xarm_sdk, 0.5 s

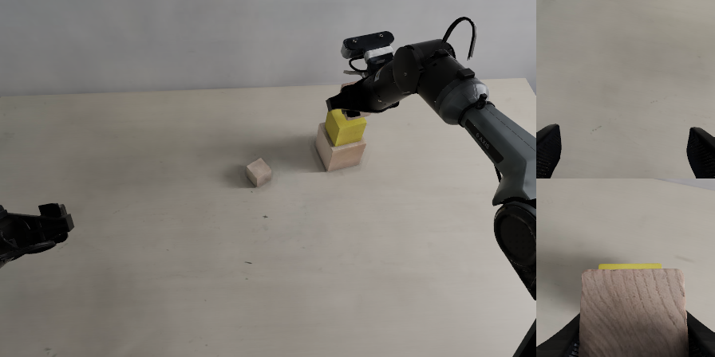R 497 -174 196, 49 14 -86, 26 -97 -1, 49. L 261 356 218, 68 14 -72, 21 -98 0, 86. Camera 5 9 726, 53 -2 -85, -3 -100 0
right.set_servo_cartesian([496.9, -174.3, 195.5, -179.3, -30.7, 14.6])
right.set_gripper_position(420)
left.set_servo_cartesian([261.4, 355.8, 217.8, 179.8, -44.3, 12.2])
left.set_gripper_position(735)

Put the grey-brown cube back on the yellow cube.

right.set_servo_cartesian([510.2, -171.4, 170.6, -179.4, -30.8, 15.0])
right.set_gripper_position(59)
left.set_servo_cartesian([261.5, 355.8, 217.9, 179.9, -44.3, 12.1])
left.set_gripper_position(729)
